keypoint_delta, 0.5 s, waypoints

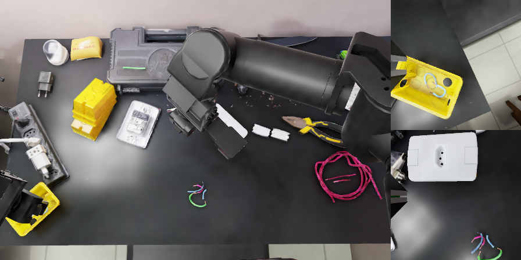R -10 755 235, -2 100 5, -71 2 -71, 2. L -354 761 49, 0 100 1, -91 0 42, 11. Camera 862, 0 96 28, 100 0 0

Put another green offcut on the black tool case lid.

R523492610485496524499498525 L617501518492501481506501517
